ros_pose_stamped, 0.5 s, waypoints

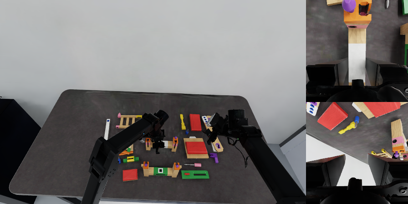R 382 -217 199, 52 43 -74, -74 66 -14, 41. L 350 -4 72, 1 -28 -96, -100 1 -1, 30. Camera -55 41 886, 66 1 -75, 4 -100 2
right_pose: {position: {x: 0.3820, y: -0.2170, z: 0.1989}, orientation: {x: -0.406, y: 0.839, z: 0.087, w: 0.353}}
right_gripper: {position: 0.0410}
left_pose: {position: {x: 0.3505, y: -0.0037, z: 0.0724}, orientation: {x: 0.696, y: -0.705, z: 0.103, w: 0.096}}
left_gripper: {position: 0.0300}

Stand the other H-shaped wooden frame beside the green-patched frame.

right_pose: {position: {x: 0.3813, y: -0.2170, z: 0.1982}, orientation: {x: -0.407, y: 0.839, z: 0.087, w: 0.351}}
right_gripper: {position: 0.0413}
left_pose: {position: {x: 0.3502, y: -0.0009, z: 0.0709}, orientation: {x: 0.699, y: -0.703, z: 0.096, w: 0.090}}
left_gripper: {position: 0.0000}
